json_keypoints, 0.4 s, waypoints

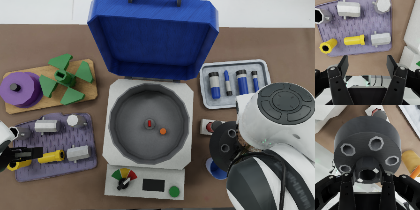R 413 -256 256, -23 -23 -95, 75 -66 -2, 45. L 400 358 272, 0 0 -100, 7 -100 0, 68. Camera 444 9 851, 16 -2 -99, 0 -100 2
{"right": {"points": [440.0, -227.7, 369.4, 388.2, -233.8, 256.6, 437.1, -277.3, 255.4]}, "left": {"points": [400.7, 358.5, 392.3, 403.2, 314.5, 272.3, 397.3, 402.2, 272.2]}}

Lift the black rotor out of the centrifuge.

{"right": {"points": [375.0, -396.3, 318.7, 344.4, -413.5, 203.2, 363.2, -429.6, 203.3]}, "left": {"points": [400.6, 358.4, 392.2, 403.1, 314.2, 272.3, 397.2, 402.1, 272.1]}}
